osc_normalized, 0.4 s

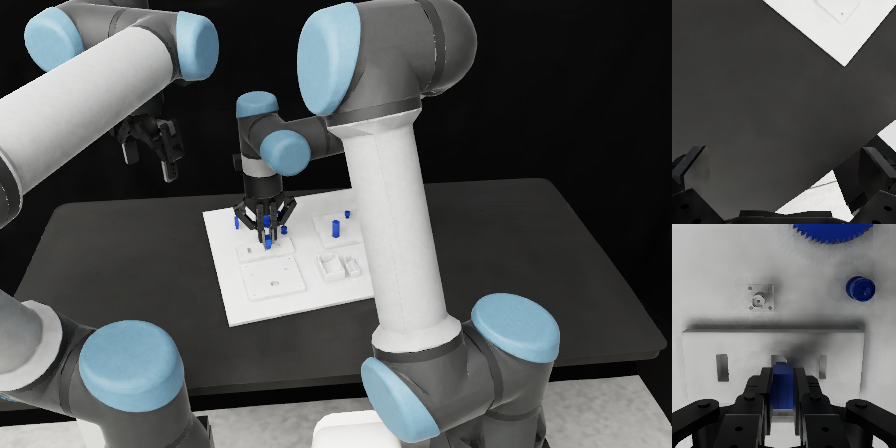R 496 73 49, -4 -1 -100, 17 -99 0, 11. L 329 248 318, 0 0 -100, -69 -73 0, 85. Camera -576 66 824, 81 -10 -58, -13 -99 0

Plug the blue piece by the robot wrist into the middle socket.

[0.000, 0.003, -0.028, 0.000, 0.000, 0.000, 1.00, 0.000, 0.000, 0.000, 0.000, 0.000, 0.000, -1.00]
